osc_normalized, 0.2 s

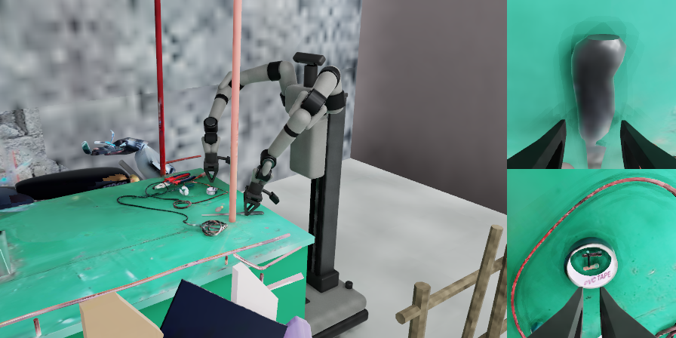R 391 -193 65, 1 0 -100, 52 85 0, 12. L 386 93 18, 30 -17 -94, 51 86 0, 41. Camera 1312 1494 817, -53 -78 -34, -83 56 0

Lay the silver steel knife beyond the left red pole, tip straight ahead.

[0.000, 0.000, 0.000, 0.000, 0.000, 0.000, 0.73, 0.016, -0.019, -0.009, -0.004, -0.001, 0.004, 0.07]
